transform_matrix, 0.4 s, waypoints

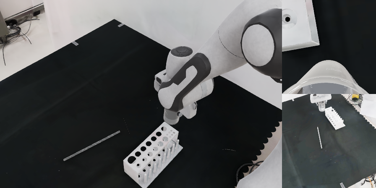R 444 -179 114, 0 0 -100, 99 -15 0, 65. Camera 97 376 907, 46 -49 -74, -73 -69 0
matrix: 0.152 0.988 -0.001 0.444 0.988 -0.152 0.001 -0.179 0.001 -0.001 -1.000 0.114; gripper: 0.065

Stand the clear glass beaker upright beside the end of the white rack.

matrix: 0.212 0.977 0.001 0.400 0.977 -0.212 -0.007 -0.195 -0.006 0.003 -1.000 0.102; gripper: 0.061
